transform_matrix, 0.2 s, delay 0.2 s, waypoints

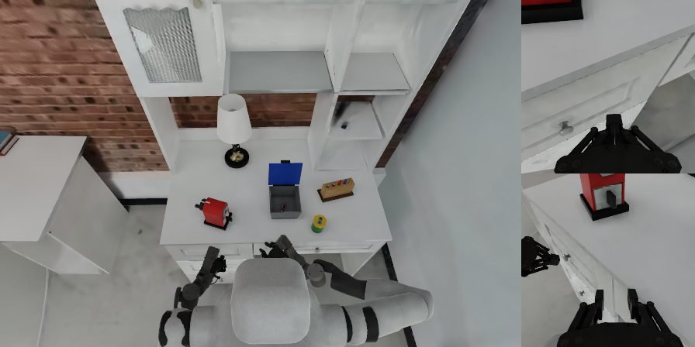R 334 -11 25, 58 70 -41, 76 -65 -3, 29. L 323 172 -56, 74 -35 -57, -43 -90 0, 0. Camera -96 25 1195, 57 -2 -82, -2 -100 1
right matrix: 0.291 0.759 0.583 0.334 0.291 -0.650 0.702 -0.011 0.911 -0.034 -0.410 0.025; gripper: 0.029
left matrix: 0.514 -0.430 0.742 0.323 -0.249 -0.903 -0.351 0.172 0.821 -0.004 -0.571 -0.056; gripper: 0.000

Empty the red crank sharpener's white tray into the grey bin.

right matrix: 0.244 0.818 0.521 0.373 0.301 -0.575 0.761 0.031 0.922 -0.029 -0.387 0.053; gripper: 0.030
left matrix: 0.520 -0.429 0.739 0.323 -0.249 -0.903 -0.349 0.172 0.817 -0.002 -0.576 -0.056
